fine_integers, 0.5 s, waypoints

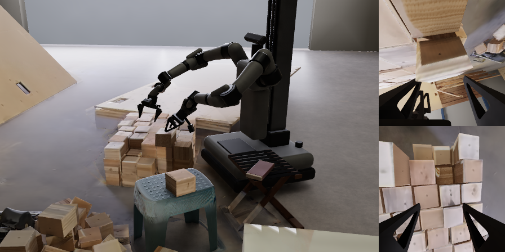R 519 -276 334, 32 20 -92, 82 -54 17, 89. L 434 -127 310, 63 -19 -75, 51 83 21, 89. Camera 972 1779 1050, -31 -89 -34, -95 33 0
51863,-27557,33422,-26773,-14958,-6052,8883,43435,-12707,30999,7519,23048,131,8875

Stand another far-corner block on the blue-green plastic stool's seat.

51868,-27567,33418,-26766,-14958,-6054,9000,44020,-11467,30385,7161,23404,-959,8957
